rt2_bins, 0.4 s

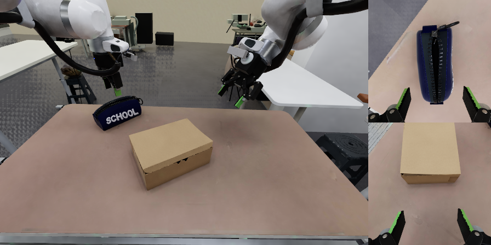R 536 -157 192, -30 54 -79, 87 48 0, 87. L 649 305 149, 0 1 -100, -71 -71 0, 87. Camera 28 15 484, 78 -3 -62, 0 -100 4

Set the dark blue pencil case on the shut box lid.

0 128 128 128 128 128 128 1 129 128 99 128 128 128 1
